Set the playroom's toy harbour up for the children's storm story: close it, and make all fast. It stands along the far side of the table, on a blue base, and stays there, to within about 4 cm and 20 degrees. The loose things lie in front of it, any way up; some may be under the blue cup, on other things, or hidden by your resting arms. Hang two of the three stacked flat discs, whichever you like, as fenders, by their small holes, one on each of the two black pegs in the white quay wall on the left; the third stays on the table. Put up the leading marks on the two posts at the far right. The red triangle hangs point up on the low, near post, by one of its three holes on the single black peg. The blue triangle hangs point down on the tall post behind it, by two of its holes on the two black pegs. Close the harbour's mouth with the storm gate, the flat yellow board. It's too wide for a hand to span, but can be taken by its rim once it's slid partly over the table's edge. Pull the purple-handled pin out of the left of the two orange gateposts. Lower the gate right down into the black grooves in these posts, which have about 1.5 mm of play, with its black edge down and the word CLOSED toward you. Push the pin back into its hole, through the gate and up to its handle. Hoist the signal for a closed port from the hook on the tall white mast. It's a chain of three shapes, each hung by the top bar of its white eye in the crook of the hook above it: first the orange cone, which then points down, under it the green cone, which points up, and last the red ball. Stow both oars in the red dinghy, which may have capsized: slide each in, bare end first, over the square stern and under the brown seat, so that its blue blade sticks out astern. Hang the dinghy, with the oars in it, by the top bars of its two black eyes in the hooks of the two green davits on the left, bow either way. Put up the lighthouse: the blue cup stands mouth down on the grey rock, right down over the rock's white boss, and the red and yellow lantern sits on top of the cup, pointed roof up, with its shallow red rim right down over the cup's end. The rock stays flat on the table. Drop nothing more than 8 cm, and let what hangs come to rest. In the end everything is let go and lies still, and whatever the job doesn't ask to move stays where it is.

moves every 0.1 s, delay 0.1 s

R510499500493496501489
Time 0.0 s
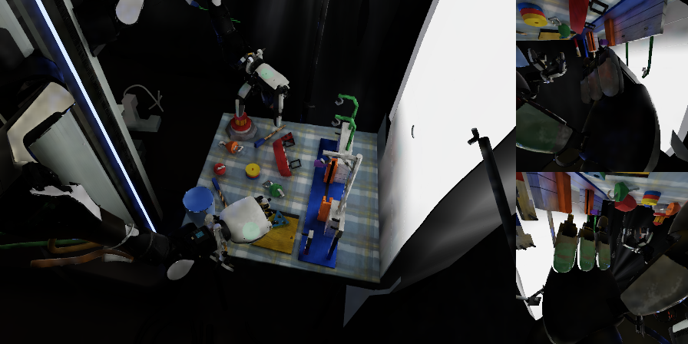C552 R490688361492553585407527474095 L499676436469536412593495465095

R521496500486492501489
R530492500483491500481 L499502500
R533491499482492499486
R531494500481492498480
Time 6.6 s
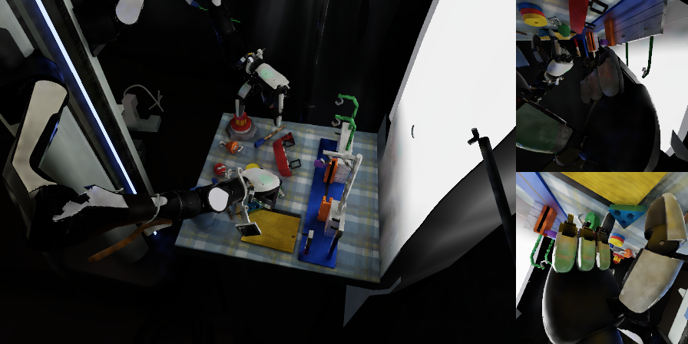C552 R494701375471590532425500434051 L499676436469536412593495465095

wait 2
R505493495503500500505
R510486491505500499505
R508488492503500500505
R501495495502501502500
R496500501501500503500
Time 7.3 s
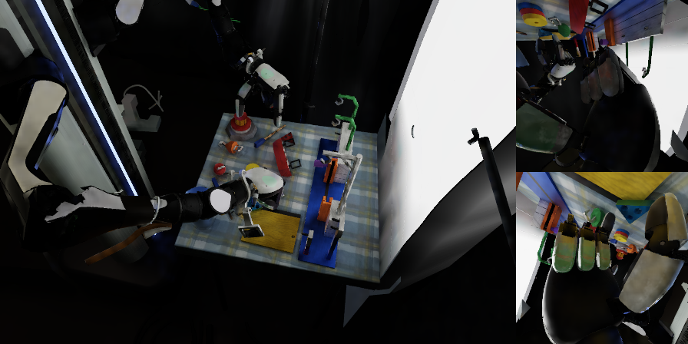C552 R495697374470588537424502435052 L499676436469536412593495465095

R495501503502500503500
R498501502
hold
hold
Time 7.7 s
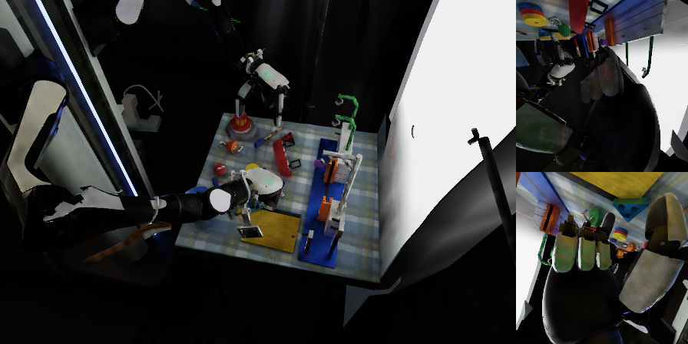C552 R494697374468587538424501435052 L499676436469536412593495465095

hold
R500503501
R501506501
R500508501
R499509501
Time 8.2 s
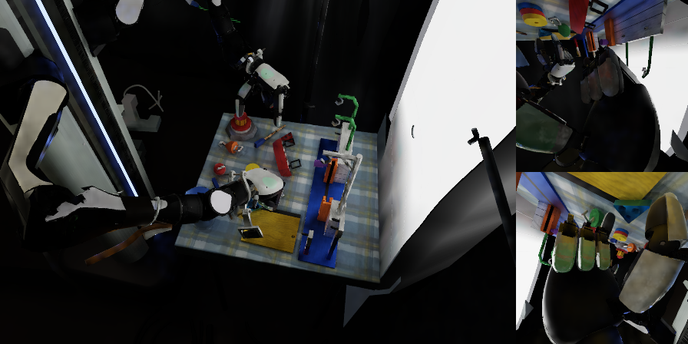C552 R495698374468587538424501435052 L499676436469536412593495465095

R499508501
R499505501
R499503502
R499501501500499501473
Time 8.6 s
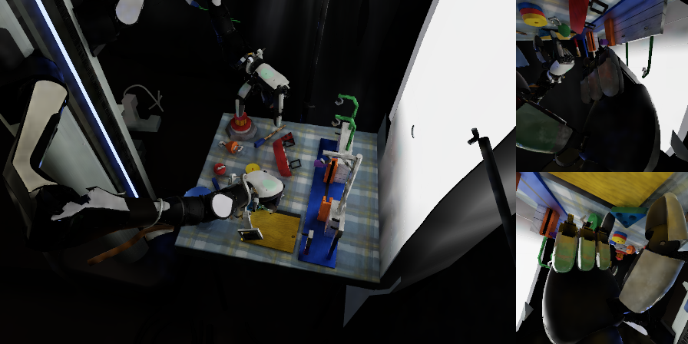C552 R495700374468587539424501435052 L499676436469536412593495465095

R499501501500499501473
R501501500499499500481
R501501500500500500488
R500501500500500500488
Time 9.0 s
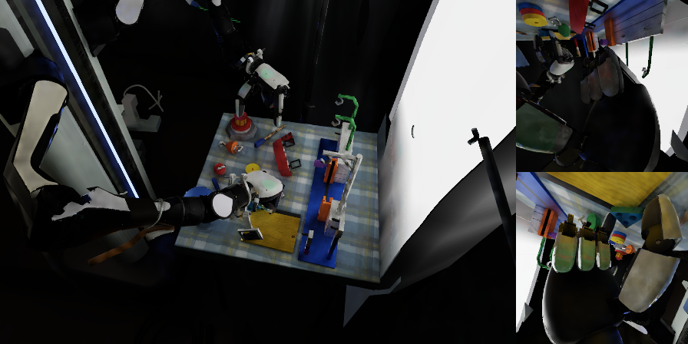C552 R494701375467586539425500434044 L499676436469536412593495465095

R500500500500500500488
hold
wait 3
R500489500
R500478500
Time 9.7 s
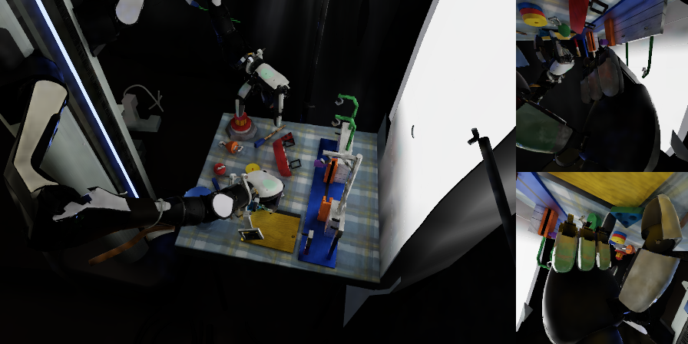C552 R494700375466586539424500434044 L499676436469536412593495465095

R504474497496496494490
R507477492492493489490
R508482489490491488490
R508483488490491487490
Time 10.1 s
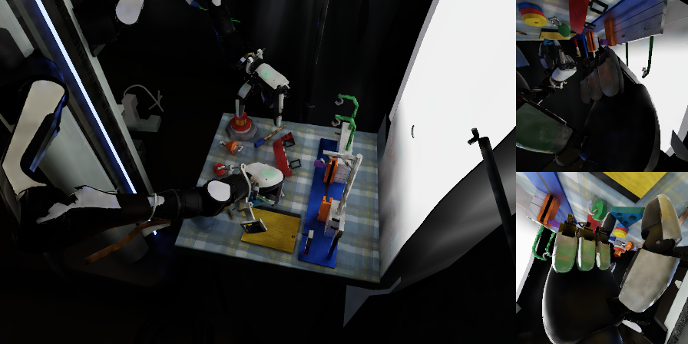C552 R496692373472592529430501428044 L499676436469536412593495465095

R510484487489490487490
R510485486489490488490
R511485486489490487490
R511485486489490488490
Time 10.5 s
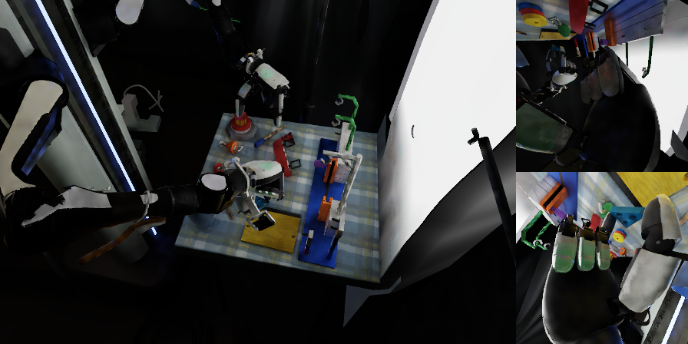C552 R500688369484598513440501420044 L499676436469536412593495465095

R511485486489490488490
R513485486489490488490
R512485485489490489490
R512485485488490489490
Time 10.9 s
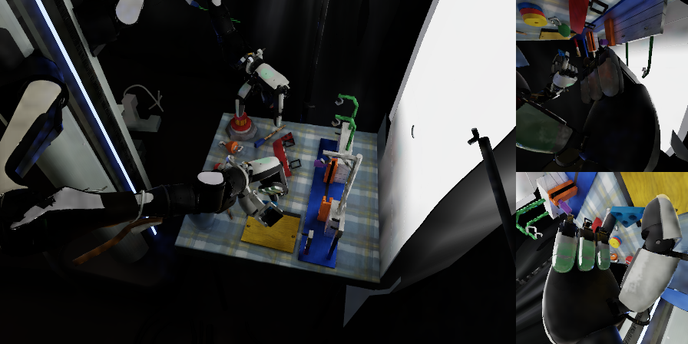C552 R505682364502600495454497411044 L499676436469536412593495465095

R513485484488491488490
R514485484488491488490
R513485484488491489490
R513484484487491489490
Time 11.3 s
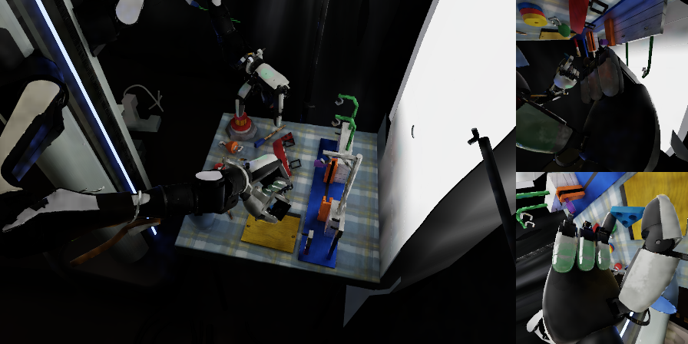C552 R510677359518597482464489407044 L499676436469536412593495465095

R513484484487491489490
R513484485488491489490
R513485484488491490490
R513485484487492490490
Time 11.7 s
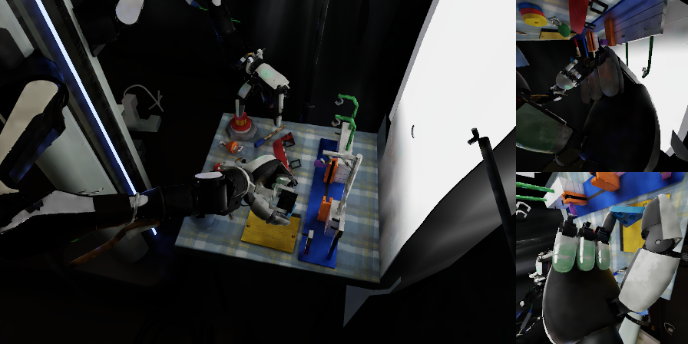C552 R515671355536588470474478406044 L499676436469536412593495465095

R513484484487492490490
R513484485487491490490
R514485485487491490490
R514486485487492490490
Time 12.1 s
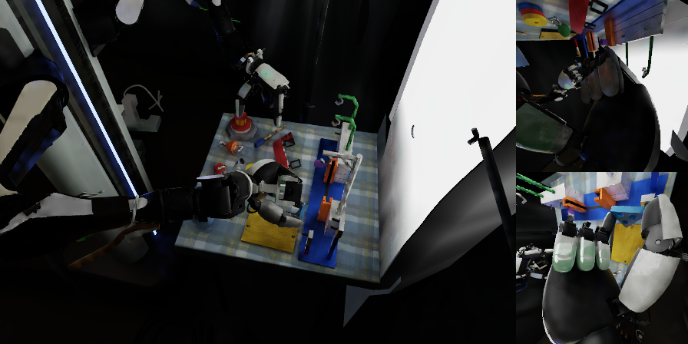C552 R522665349555573460483462409044 L499676436469536412593495465095

R514488487488492490490
R513491489489493492490
R509496492493496495490
R508497495494496496490
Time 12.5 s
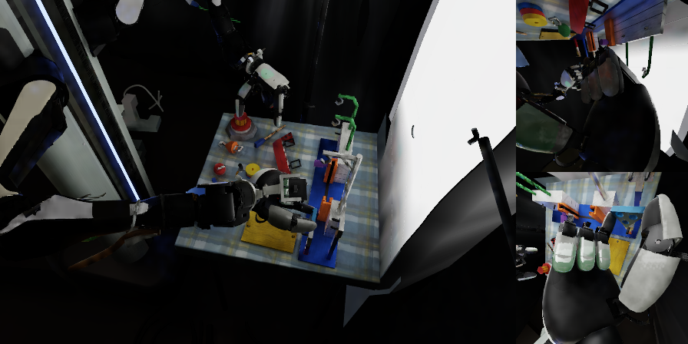C552 R527661344567559455486451414044 L499676436469536412593495465095

R508498497494496497490
R506499498496498498490
R506500499
R507501499
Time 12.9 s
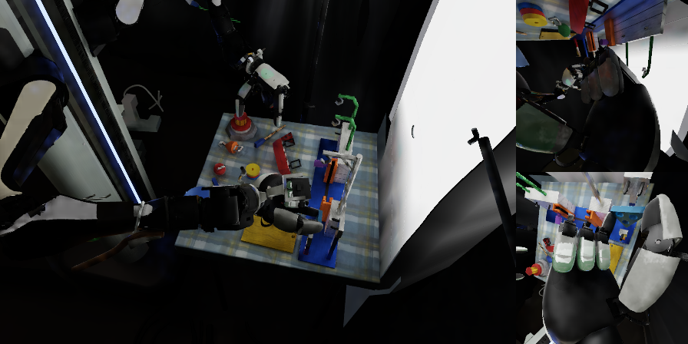C552 R529660343570555454487447416044 L499676436469536412593495465095

R508501498
R508502498
R506502500
R503501501
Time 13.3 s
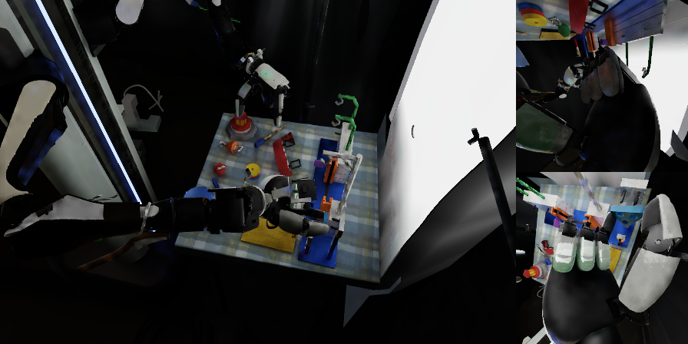C552 R532660342570554454487446417044 L499676436469536412593495465095

hold
hold
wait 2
R502501501
R503502502
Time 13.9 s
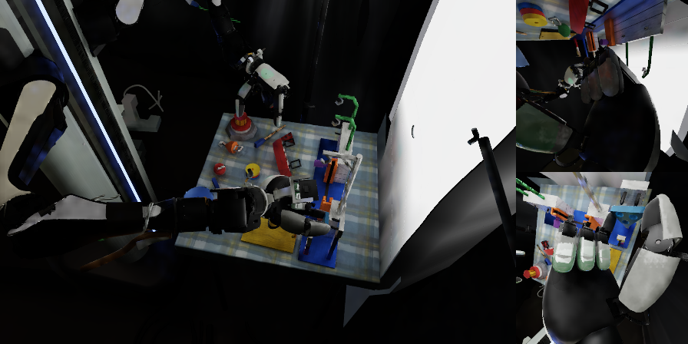C552 R532661342570554454487446417044 L499676436469536412593495465095

R503502502
R501501502
hold
hold
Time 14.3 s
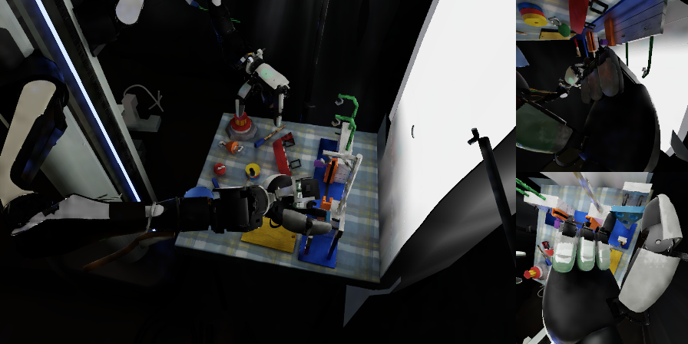C552 R533661343571554455487447416044 L499676436469536412593495465095

hold
R503501498
R505502497
R507503497
R507503498
R506502500
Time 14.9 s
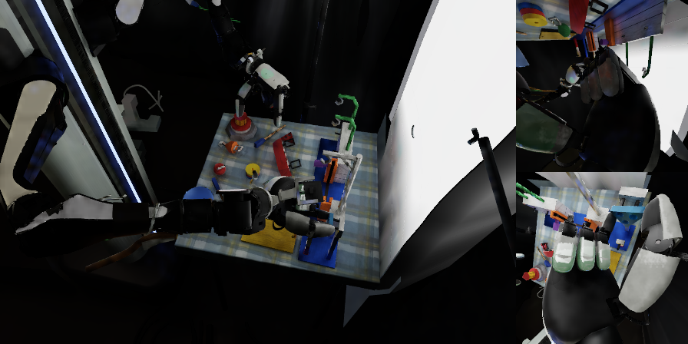C552 R535662342571554454487447416044 L499676436469536412593495465095

R506501499
R507501499
R505501499
R503501499
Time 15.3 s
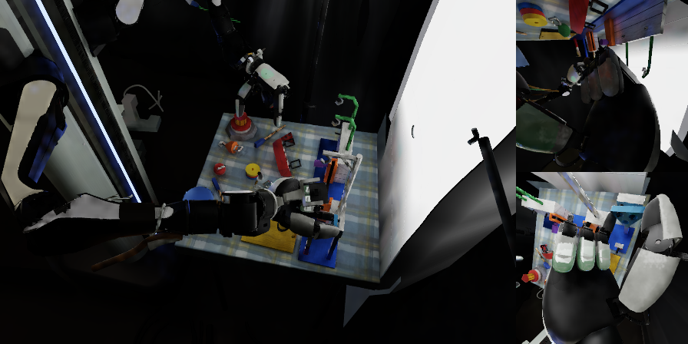C552 R537662342571554454487447416044 L499676436469536412593495465095

hold
hold
hold
hold
R500500500500499500531
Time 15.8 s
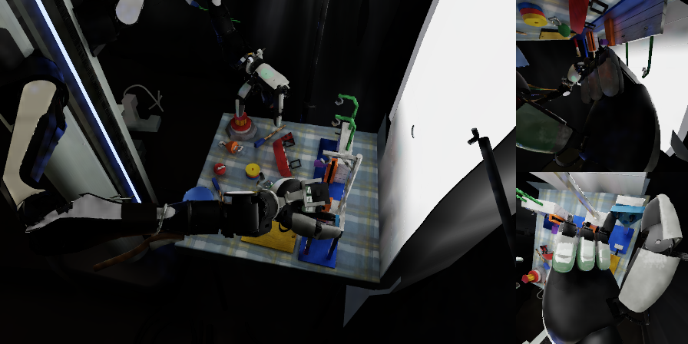C552 R538662342571554454487447416044 L499676436469536412593495465095

R500500500500499500531
R500500500500500500522
R500500500500500500513
R500500501500500500509
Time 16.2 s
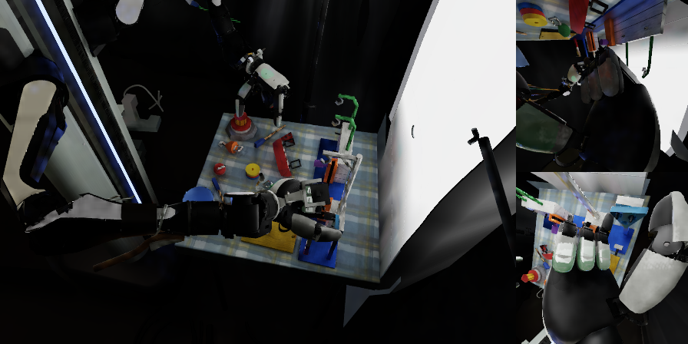C552 R538662341571554455487447416060 L499676436469536412593495465095

R500500501500500500507
R500500501500500500505
hold
hold
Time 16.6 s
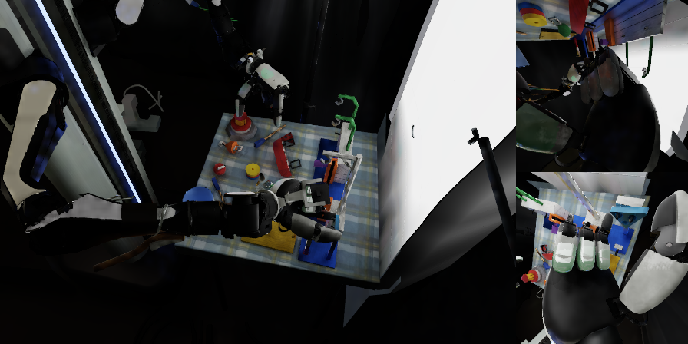C552 R538662342571554455487447416064 L499676436469536412593495465095

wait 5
R488497503
R475495506
R472496506504502502500
R476497498507506503500
R481500494510510506500
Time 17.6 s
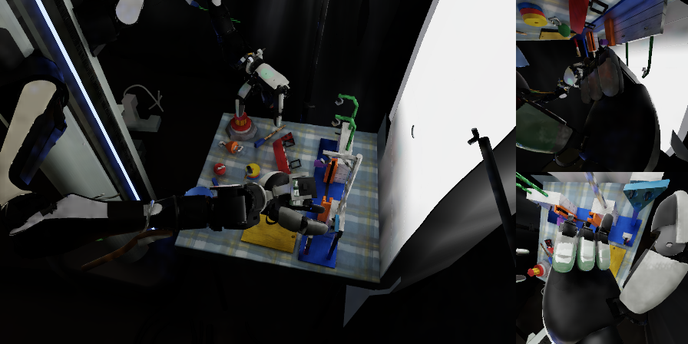C552 R530662345568559456487451414064 L499676436469536412593495465095

R482502494512512507500
R484502496513511507500
R484502495514511508500
R484503493513512508500
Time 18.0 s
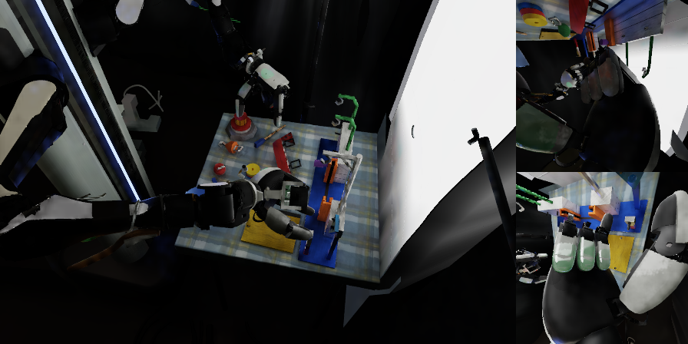C552 R523663343553574458477464409064 L499676436469536412593495465095

R484504492513513508500
R484505492513512508500
R484505492513512508500
R484505491513513508500
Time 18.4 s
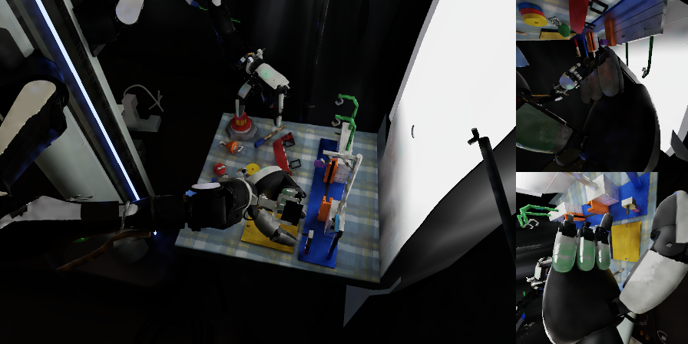C552 R518665342538585464467476409064 L499676436469536412593495465095

R484506492513513508500
R484506492513512509500
R484506491513512509500
R484506491512512509500 L499501495502507497495
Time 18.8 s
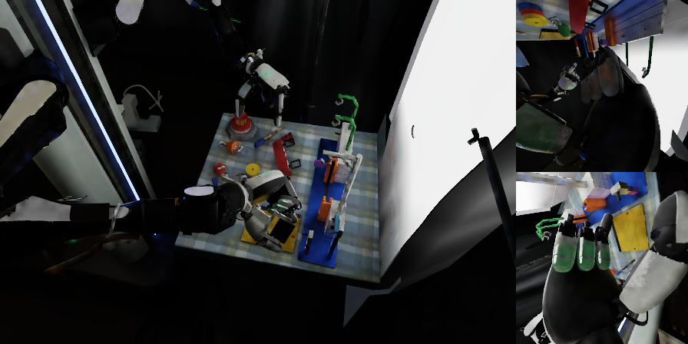C552 R512668339520596478452490413064 L499676436469536412593495465095

R484506490512513509500 L499502491503513493495
R484506491512513508500 L500502488504516491493
R484506491513513508500 L500503488504517491494
R483506491513513509500 L500503487504517492491
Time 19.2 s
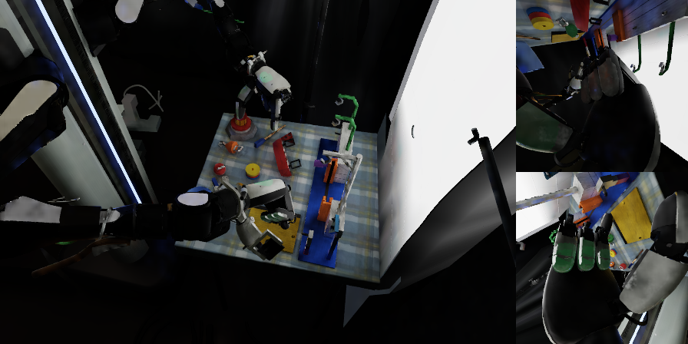C552 R507670337506599491440497420064 L498677433458543420585489449090

R484506490512513510500 L500504487505516491494
R484505490512513509500 L500504486505516491492
R485505490512513509500 L499503486504517491494
R484505489512514509500 L500504486504517490491
